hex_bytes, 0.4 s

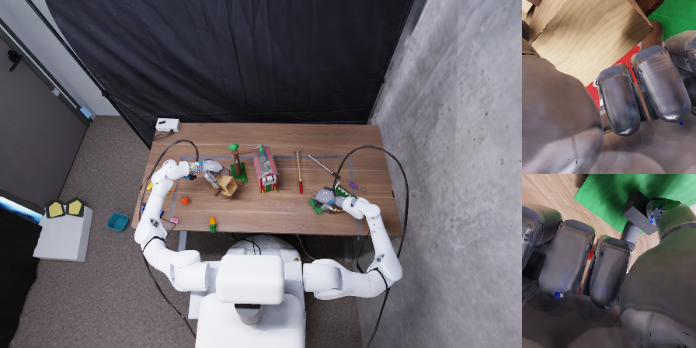R 285 1426 537, -3 100 4, 46 6 -89, 11, tips -52 -152 230, -51 -172 231, -28 -145 135, -6 -146 132, 13 -153 122. L -218 1291 612, 27 90 -35, 48 19 86, 69, tips -79 128 219, -82 213 219, -37 152 123, -16 154 121, 3 162 113. Camera 1455, -2 89 46, 100 2 0

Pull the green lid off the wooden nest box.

800800800800800800FFF800800800800800800800800800800800800800800800AE083C8627169F9842B9E800800800800800800800800800800800800800800800
